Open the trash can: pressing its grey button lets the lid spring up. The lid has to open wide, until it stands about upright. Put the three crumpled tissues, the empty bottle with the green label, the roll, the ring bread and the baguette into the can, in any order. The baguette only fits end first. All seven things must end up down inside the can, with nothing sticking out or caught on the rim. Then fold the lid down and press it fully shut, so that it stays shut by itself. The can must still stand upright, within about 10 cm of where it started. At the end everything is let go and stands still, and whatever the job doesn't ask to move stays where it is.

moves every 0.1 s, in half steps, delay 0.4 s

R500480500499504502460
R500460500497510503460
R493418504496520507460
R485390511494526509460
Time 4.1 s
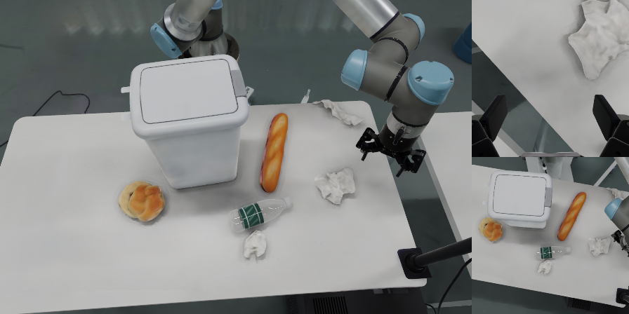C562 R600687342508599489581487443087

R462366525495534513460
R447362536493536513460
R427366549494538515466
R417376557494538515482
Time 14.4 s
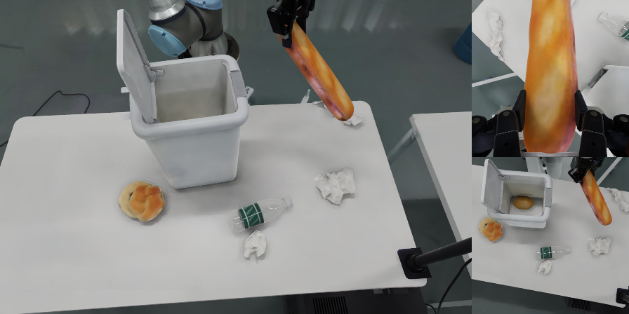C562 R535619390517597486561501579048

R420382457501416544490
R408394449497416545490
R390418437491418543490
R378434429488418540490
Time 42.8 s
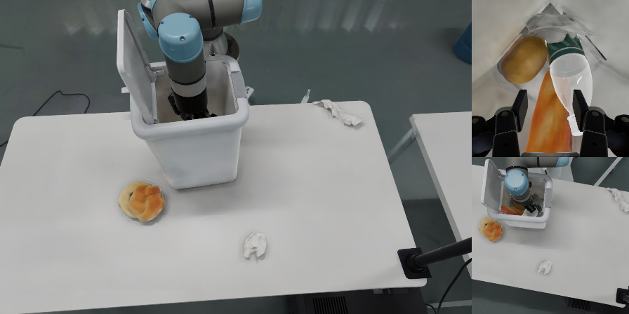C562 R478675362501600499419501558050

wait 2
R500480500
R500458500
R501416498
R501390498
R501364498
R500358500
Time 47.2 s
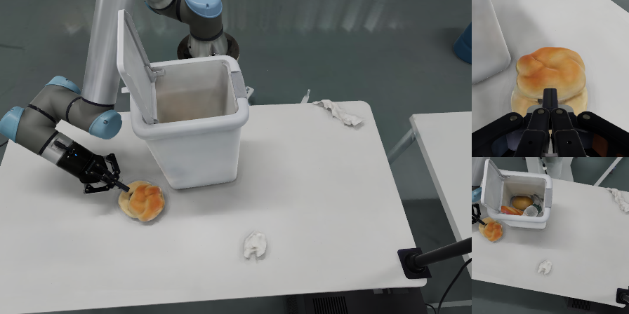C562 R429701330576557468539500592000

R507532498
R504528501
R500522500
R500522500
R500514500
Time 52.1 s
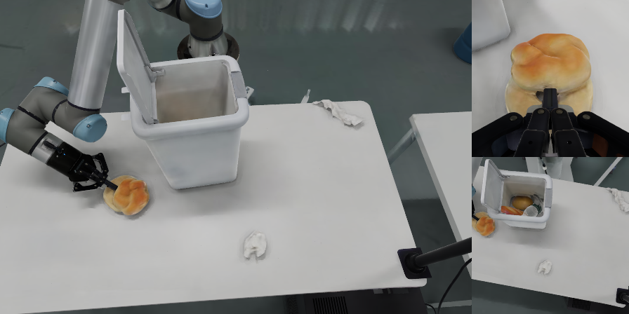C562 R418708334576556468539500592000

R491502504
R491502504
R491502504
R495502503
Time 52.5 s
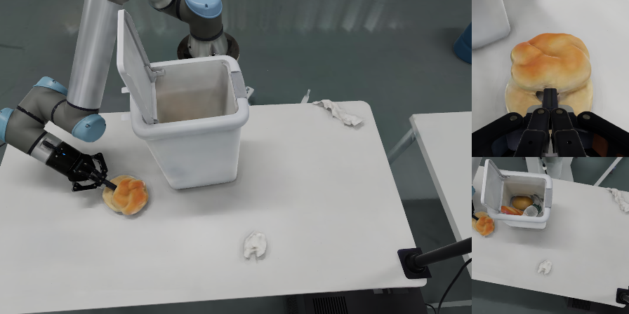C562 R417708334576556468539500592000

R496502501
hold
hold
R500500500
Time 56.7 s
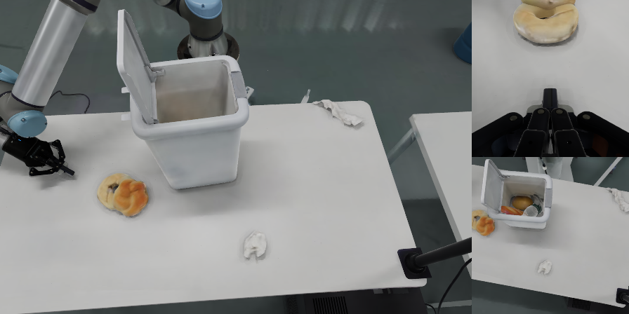C562 R382712347576557468539500592000

R470504511
R470506511
R466504510
R468504510
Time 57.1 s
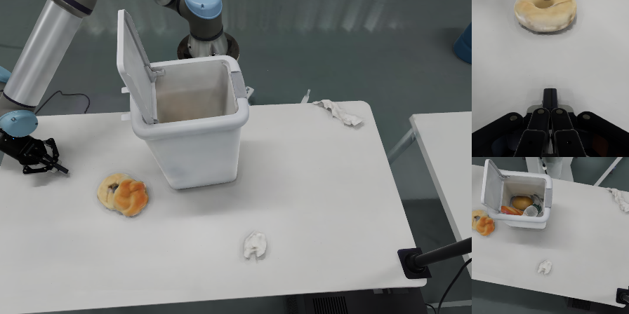C562 R376712349576557468539500592000

R470504511
R470506511
R470504511
R468504510
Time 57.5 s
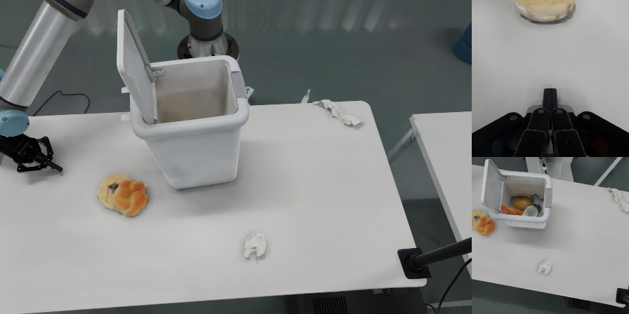C562 R371713351576557468539500592000

R468504510
R470506511
R470504511
R472504511
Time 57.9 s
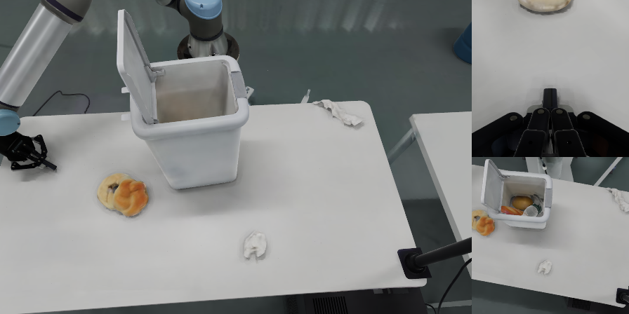C562 R365714353576557468539500592000

R474504512
R462504513
R481506511
R481504510
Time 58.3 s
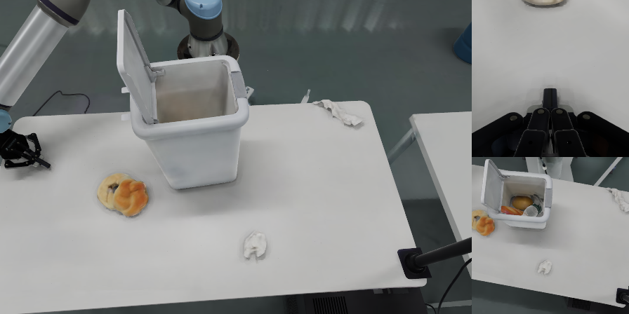C562 R361714354576556468539500592000

R481504510
R473504509
R486506507
R486506507
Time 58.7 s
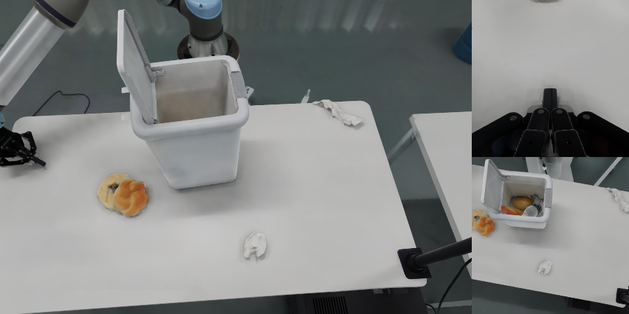C562 R357714356576557468539500592000

R488504507
R490506508
R484506506
R490504506
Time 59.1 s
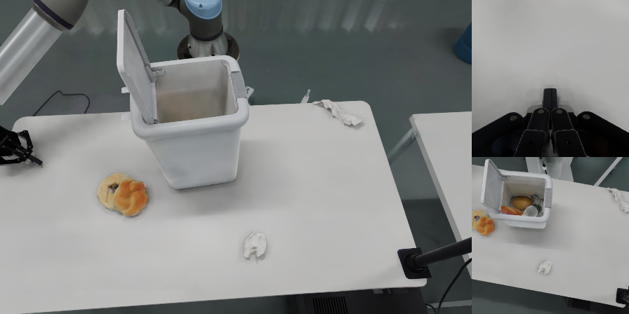C562 R354714357576557468539500592000

R482504506
R492502506
R493502504
R495502505
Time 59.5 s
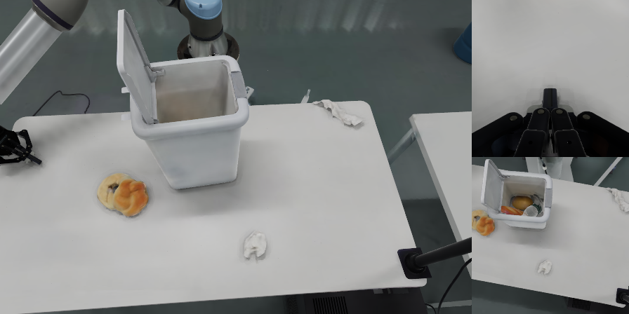C562 R353714357576556468539500592000

R495502503
R495502503
R493504502
R493502502
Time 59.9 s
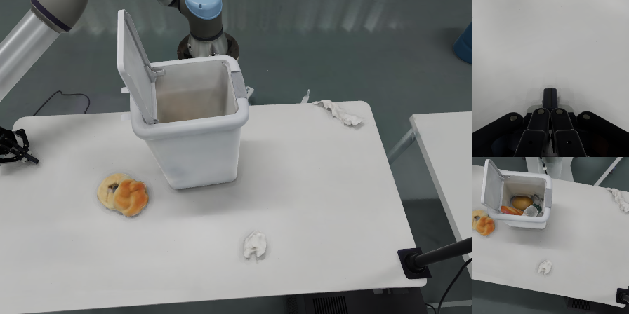C562 R351714358576557468539500592000

R493502504
R495502505
R493502504
R493502502
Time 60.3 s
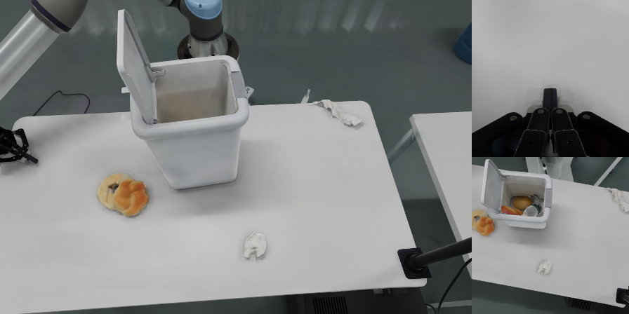C562 R350714358576557468539500592000

R493504502
R498504501
R498502501
hold
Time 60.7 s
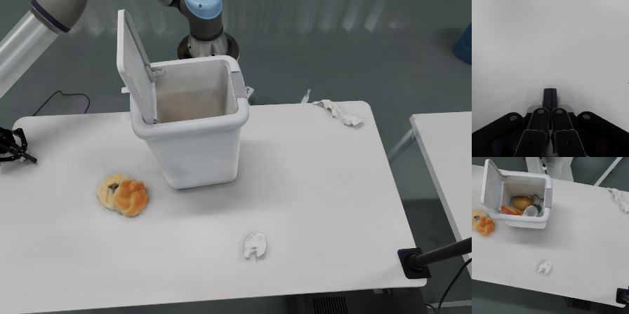C562 R349714358576557468539500592000

hold
R500500500
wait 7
R507484496500500500540
R516466494500502500540
R542436482499502498540
R558416474497504495534
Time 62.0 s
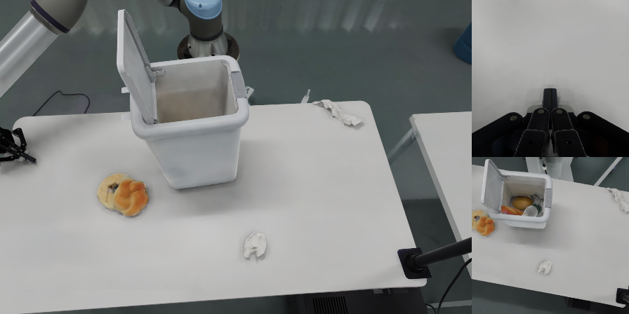C562 R349714358576557468539500592000

R595424460497504495521
R615442455497504495508
R640468447497504495500
R640476447497504495500
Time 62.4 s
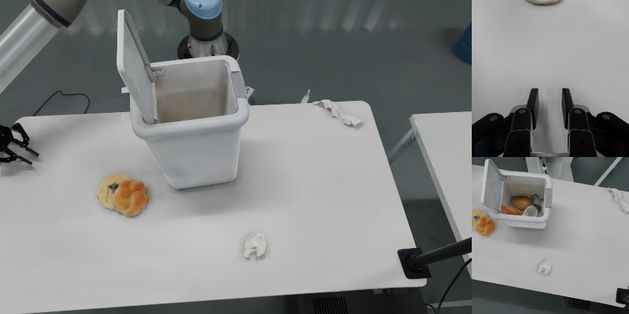C562 R353707357576556467540500592033

R646486447497506495500
R644484448497504495500
R646486447497504495500
R644486446499504496500
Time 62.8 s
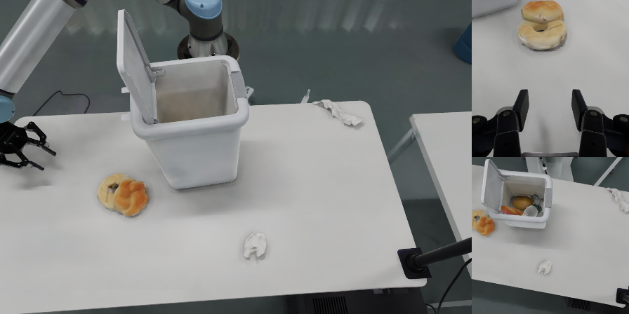C562 R378698348577553464542500591048

R632492452499504496500
R619496456
R596502463499502498500
R583506466
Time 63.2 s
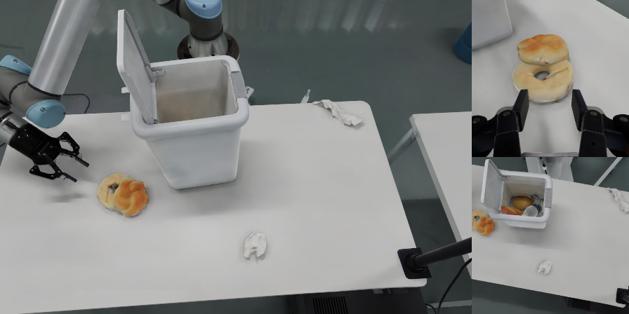C562 R400697339577550462544500590048

R572510469
R574516470
R560514474
R549512480
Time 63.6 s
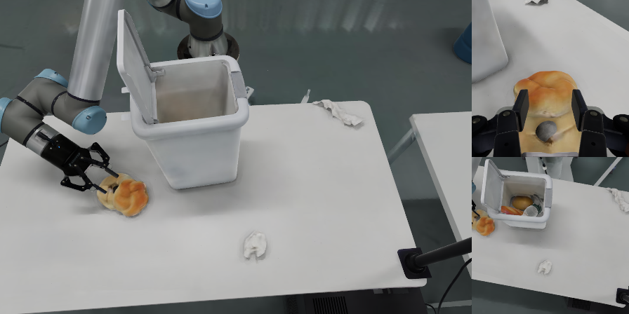C562 R421697331577549460546499589048

R523506490
R511504497
hold
hold
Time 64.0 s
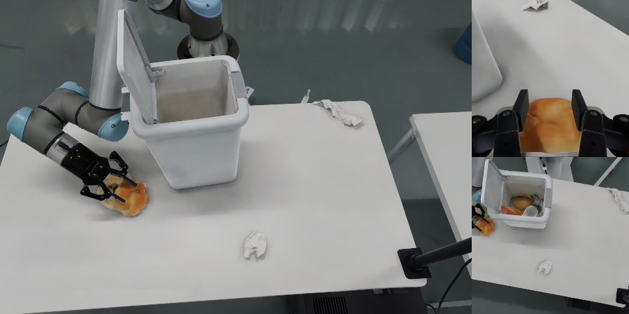C562 R433699326577549460546499589048

R500504500
R500506500
R500506500
R500504500
R500504500
R500506500
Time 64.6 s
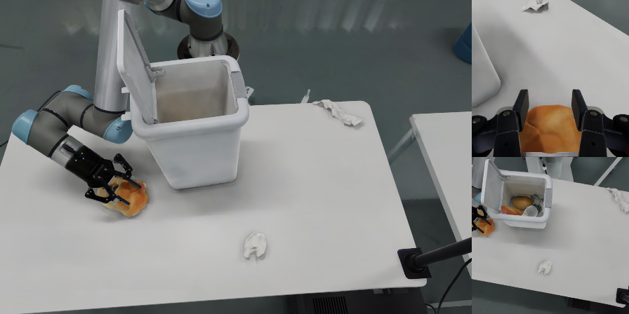C562 R435700325578549460546499589048

R500506500
R500506500
R500504500
R500506500
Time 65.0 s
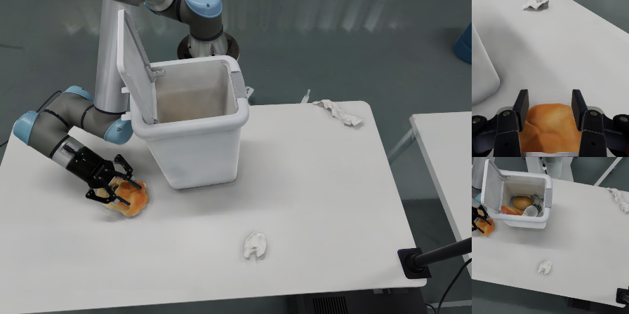C562 R435701325578549460546499589048

R500506500
hold
hold
R500504500
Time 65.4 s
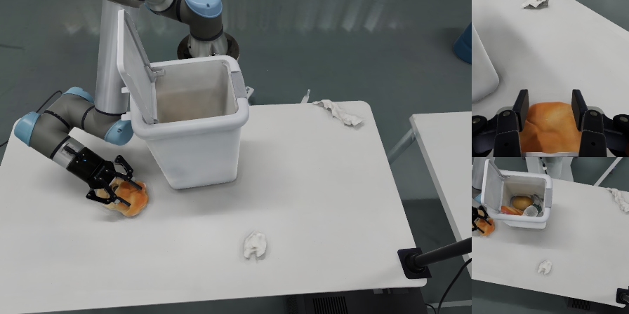C562 R435702325578549460546499589048

R500506500
R500506500
R500504500
R500504500
R500506500
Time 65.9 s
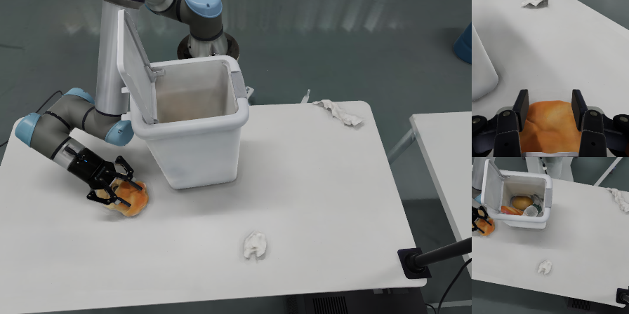C562 R435703325578549460546499589048

R500506500
R500506500
R500504500
R500504500
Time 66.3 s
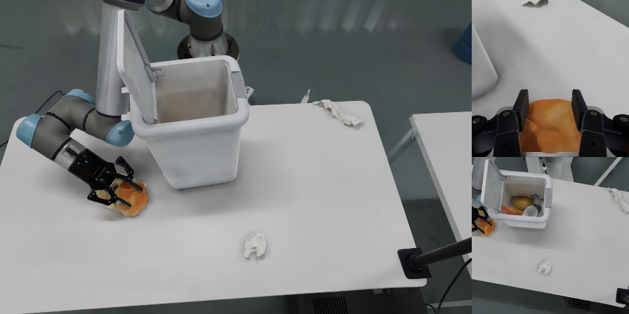C562 R435704325578549460546499589048

R500506500
R500506500
R500506500
R500504500
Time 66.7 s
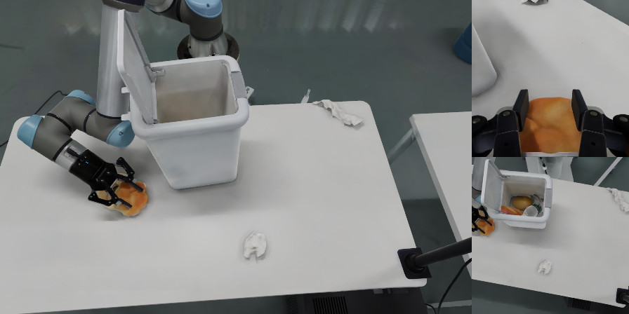C562 R435705325578549460546499589048

R500506500
R500504500
R500506500
R500504500
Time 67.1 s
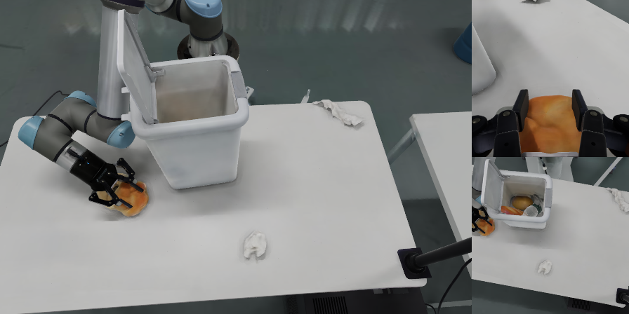C562 R435706325578549460546499589048

R500506500
hold
hold
hold
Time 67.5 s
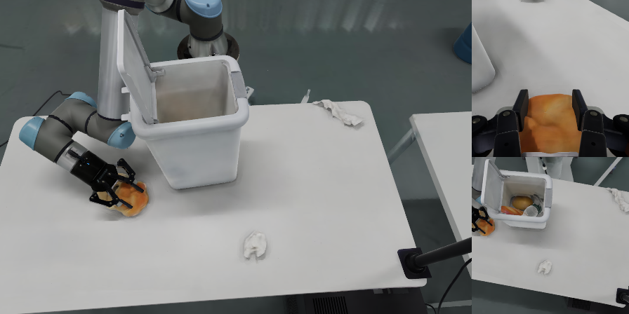C562 R435707325578549460546499589048

hold
R495502503
R489504503
R478504507
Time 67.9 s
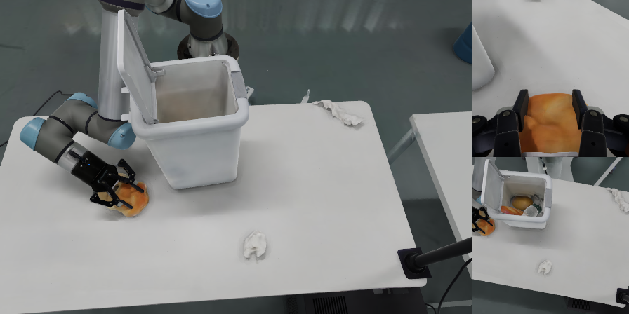C562 R435707325578549460546499589048

R471502509
R461500515
R457500516
R453500515
R455500515
R455500515
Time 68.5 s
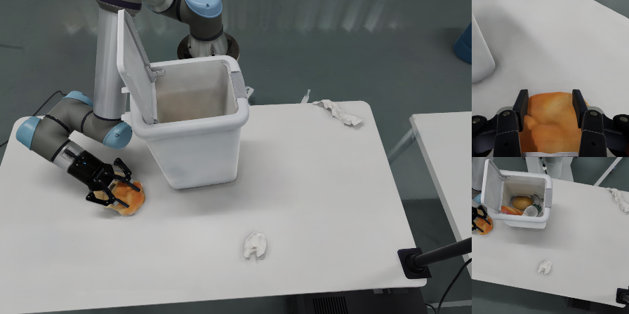C562 R431708327578548460546499589048

R454500517
R457500516
R459502514
R468502510
